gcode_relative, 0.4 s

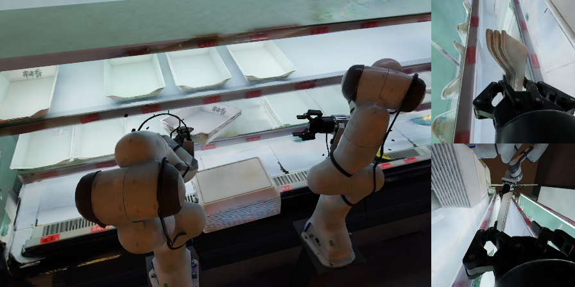R 345 -296 315, 17 99 3, 2 -3 100, 88. L 410 147 311, 75 -63 -20, -19 8 -98, 46. Camera -560 295 1135, 72 -19 -67, -26 -97 0

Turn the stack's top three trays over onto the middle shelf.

T1 G91 G1 X-10.6 Y-41.3 Z4.1 A0.5 B-2.1 C2.3 S88.1
T2 G91 G1 X-3.7 Y-22.6 Z1.6 A0.0 B0.2 C7.8 S2.9
